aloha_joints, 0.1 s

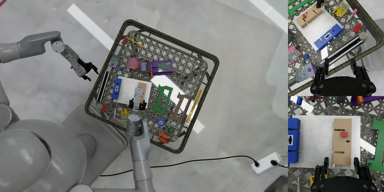R joints 56 44 -76 -101 91 49 -30, 468 -88 79, 42 31 -86, 58 -81 -1, 56. L joints -80 68 99 -97 -39 -2 -57, 390 184 148, 4 -70 -71, -98 9 -15, 49. Camera 414 -191 1491, 7 7 -99, 71 -70 0
[-1.397, 1.188, 1.730, -1.685, -0.677, -0.031, -0.990, 0.71, 0.972, 0.774, -1.326, -1.760, 1.580, 0.858, -0.531, 0.81]

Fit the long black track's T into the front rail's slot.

[-1.413, 1.118, 1.737, -1.639, -0.616, -0.058, -1.036, 0.71, 0.980, 0.929, -1.323, -1.870, 1.484, 0.818, -0.369, 0.80]
